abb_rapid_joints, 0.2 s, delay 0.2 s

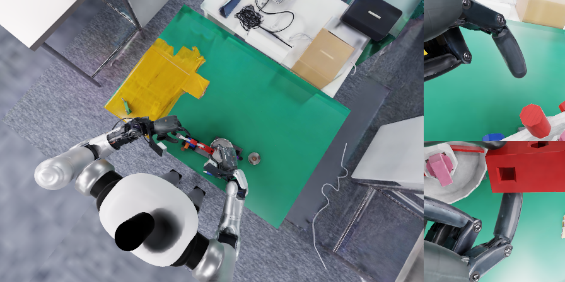R joints -15 -7 26 -83 34 24 -15, 354 -27 166, -14 79 -59, 94 28 16, 26, tips 74 130 60, 55 129 143, 33 96 74, 11 104 76, -12 113 68. L joints -4 22 -21 -108 -34 -21 -13, 320 118 216, 6 -75 -66, -68 45 -57, 68, tips 57 -115 107, 1 -156 154, -10 -96 73, -31 -98 75, -50 -97 68. Camera 291 -68 1117, 11 7 -99, 59 -80 1
T_ROB_R: MoveAbsJ [-15.4,-7.0,25.7,-82.7,34.2,24.2,-14.8], vmax, fine, tool0;
T_ROB_R: g_MoveTo 25.7;
T_ROB_R: Set_thumb [73.5,130.2,60.1];
T_ROB_R: Set_index [54.5,129.4,142.7];
T_ROB_R: Set_middle [32.8,95.6,73.8];
T_ROB_R: Set_ring [10.8,104.2,76.1];
T_ROB_R: Set_little [-11.5,113.4,67.5];
T_ROB_L: MoveAbsJ [-4.4,21.6,-21.0,-108.5,-33.7,-20.9,-13.1], vmax, fine, tool0;
T_ROB_L: g_MoveTo 67.7;
T_ROB_L: Set_thumb [57.2,-114.9,107.4];
T_ROB_L: Set_index [0.6,-156.1,153.9];
T_ROB_L: Set_middle [-10.2,-96.0,73.3];
T_ROB_L: Set_ring [-30.9,-97.5,74.8];
T_ROB_L: Set_little [-50.0,-97.1,68.3];

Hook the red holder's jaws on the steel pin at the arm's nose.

T_ROB_R: MoveAbsJ [-15.5,-5.8,25.2,-77.9,32.8,21.5,-19.9], vmax, fine, tool0;
T_ROB_R: g_MoveTo 16.7;
T_ROB_R: Set_thumb [73.8,130.1,60.3];
T_ROB_R: Set_index [54.5,129.5,142.7];
T_ROB_L: g_MoveTo 72.1;
T_ROB_L: Set_index [0.6,-155.7,153.8];
T_ROB_L: Set_middle [-10.2,-96.0,73.4];
